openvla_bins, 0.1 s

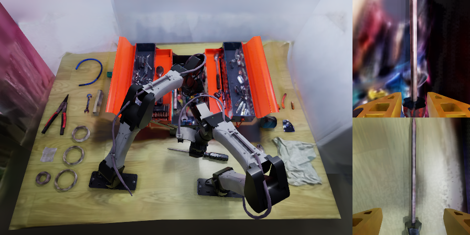R 73 123 876, -30 46 84, 16 -84 52, 57. L 110 -131 1027, 41 18 89, 90 -24 -36, 23. Camera 913, 2 -50 -87

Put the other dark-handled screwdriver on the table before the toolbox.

143 118 117 131 135 147 157 129 128 129 128 128 128 63
